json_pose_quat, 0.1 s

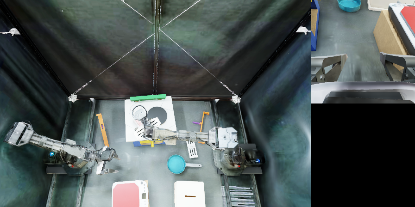R 145 72 209, 48 33 -81, -58 81 -1, 55. L -55 210 112, -17 -79 -59, -98 10 16, 61. Camera -223 18 1238, 45 -2 -90, 0 -100 2
{"right": {"position": [0.145, 0.072, 0.209], "rotation": [0.294, -0.292, 0.906, 0.087], "gripper": 0.055}, "left": {"position": [-0.055, 0.210, 0.112], "rotation": [0.378, 0.624, -0.637, 0.247], "gripper": 0.061}}

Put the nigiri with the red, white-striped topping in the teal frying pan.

{"right": {"position": [0.152, 0.077, 0.204], "rotation": [0.294, -0.284, 0.908, 0.093], "gripper": 0.056}, "left": {"rotation": [0.379, 0.624, -0.637, 0.247]}}
